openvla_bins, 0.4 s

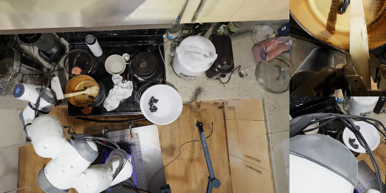R -551 0 1105, 11 9 99, 33 94 -12, 28. Camera 1250, 0 -12 -99

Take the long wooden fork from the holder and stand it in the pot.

128 128 128 128 128 128 0
